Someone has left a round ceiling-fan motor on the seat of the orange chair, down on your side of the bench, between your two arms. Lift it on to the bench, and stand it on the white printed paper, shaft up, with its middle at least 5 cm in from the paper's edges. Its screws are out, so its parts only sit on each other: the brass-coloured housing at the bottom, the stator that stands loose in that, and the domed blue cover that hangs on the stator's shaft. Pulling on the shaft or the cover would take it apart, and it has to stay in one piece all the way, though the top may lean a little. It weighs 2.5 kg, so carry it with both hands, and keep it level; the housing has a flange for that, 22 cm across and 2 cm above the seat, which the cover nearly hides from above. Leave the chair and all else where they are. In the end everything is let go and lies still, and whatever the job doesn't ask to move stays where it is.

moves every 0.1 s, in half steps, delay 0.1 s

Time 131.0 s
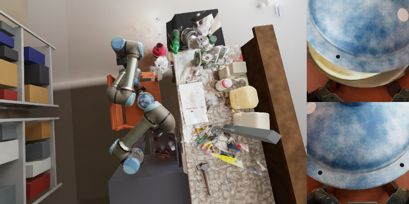C584 R493863269483595528584500554088 L465863312518595473416500446088

R496502502 L502500496498500498500
L502500496
L502500496
hold
hold
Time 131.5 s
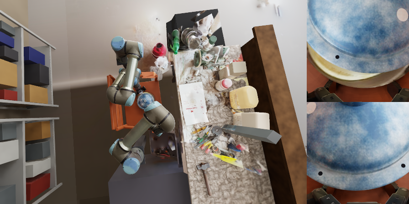C584 R493864269483595527584500554088 L465864312518594472416501446088

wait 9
R498494502502500502500 L502492496
R498488502 L504486496
R504472494508502506500 L514472486492502496500
R512460488514504508500 L524462478486504492500
R520442476524506514500 L541442465476506488500
R526432474528508517500 L547434463472506483500
R531422469532508517500 L555424457468508481500
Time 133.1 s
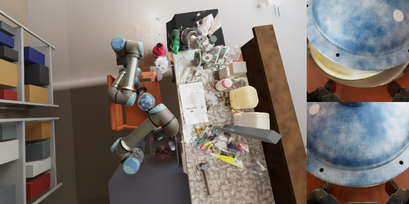C584 R494858266479592534586501552088 L468858309521592466414500448088

R531420469534508517500 L555422457466508481500
R533416469536510517500 L557418457466510483500
R533414469534510517500 L557416457466510483500
R531416471528510515500 L555418461472510485500
R531420473524508510500 L549418461476508488500
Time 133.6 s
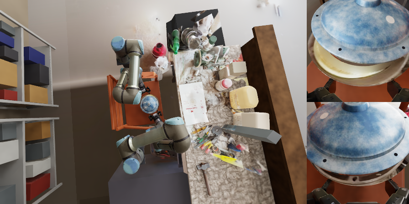C584 R501841258471577557589500545088 L480841300529577443411500455088

R524432478516508506500 L541428471484506494500
R520442484510506502500 L532438477490506496500
R514460490 L520458484496504500500
R508470494 L514470488
R502484500 L506484492
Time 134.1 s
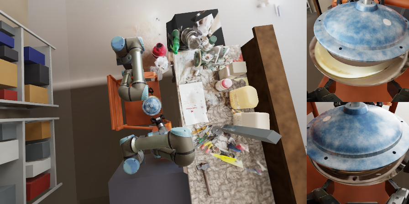C584 R507827253471569566591500540088 L489827295529569434408500460088

R500490502 L504490496
R498496502 L502494496
R498496502 L502494496
R498496502 L502494496
R498496502 L502494496
R498496502 L502494496
R498496502 L502494496
R498496502 L502494496
R498496502 L502494496
R498496502 L502494496
R498496502 L502494496
R498496502 L502494496
R500490500502502502500 L506488494498502498500
R502484498 L508482494
R508468494502504502500 L518466490498504500500
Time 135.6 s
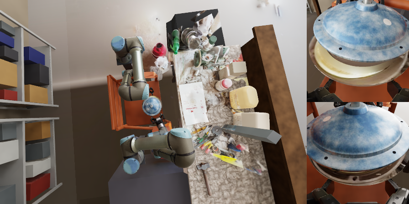C584 R508825252471569567592500540088 L489825294529569434408500460088

R514454490504506500500 L522454488500504502500
R522432484506508502500 L534430485502508502500
R522418482506508502500 L538416483502508500500
R528398481504510502500 L546394483500510500500
R528386481502512500500 L548384483498512500500
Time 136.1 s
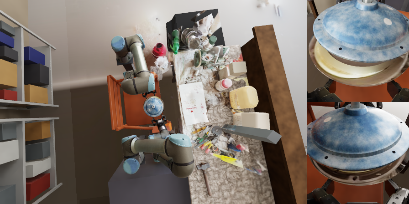C584 R512812249473567570594501535088 L496813292525571434406500465088

R532376485502514500500 L552372485498514500500
R532372489502514498500 L552370489498514500500
R536372495502514500500 L556368495498512500500
R538372499502514500500 L558370497498512498500
R556384505502512500500 L574380503498510498500
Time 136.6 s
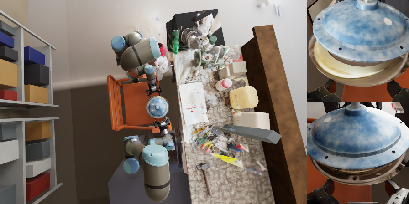C584 R519785246480566572597501526088 L507786290518571432403500474088

R570390509502510498500 L586388506498510498500
R596414516502508498500 L606408508496508500500
R606432516500506498500 L616426510496508500500
R620458520 L628452512498506498500
R624468520502504500500 L630464512
